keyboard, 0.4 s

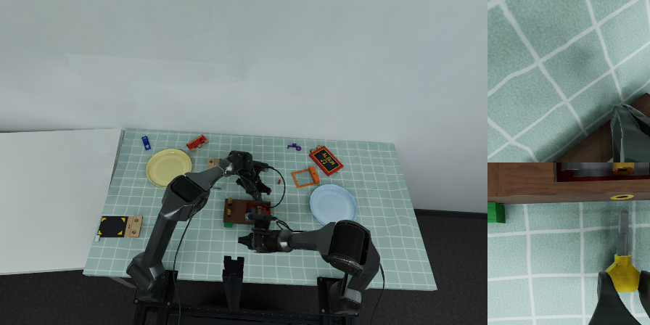R 81 1000 292, 3 96 27, 100 0 -9, 25. L 84 999 465, 33 93 -18, 79 -37 -49, 0. Camera 1025, 2 85 53, 100 -3 0

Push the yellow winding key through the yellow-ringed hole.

R> f1 s1 x12 L> a1 f1 s4
